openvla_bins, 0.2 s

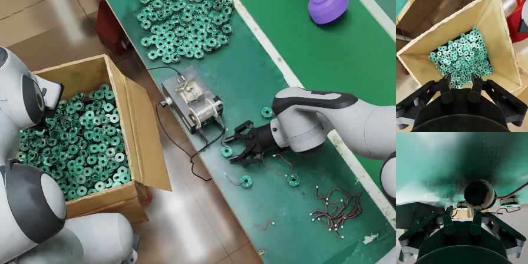R 106 55 1211, -82 32 48, 18 93 -32, 50. L -430 -48 1110, 0 32 95, -20 93 -31, 55. Camera 1192, 0 -32 -95

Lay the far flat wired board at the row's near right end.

143 113 121 127 157 130 149 128 128 128 128 128 128 166
